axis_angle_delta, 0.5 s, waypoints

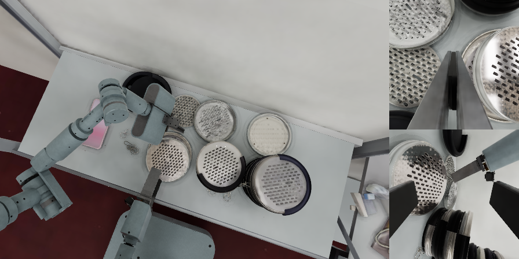R 330 66 100, 95 0 -31, 31 -1 95, 88. L 497 53 53, 0 -49 -87, -100 0 -1, 0. Camera 357 -43 914, 18 5 -98, 31 -95 0

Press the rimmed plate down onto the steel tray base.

right position: -0.8 -0.7 -1.9; rotation: 0.33 0.93 0.15 0.2
left position: -0.6 -0.1 -0.4; rotation: -0.57 0.80 0.18 0.3
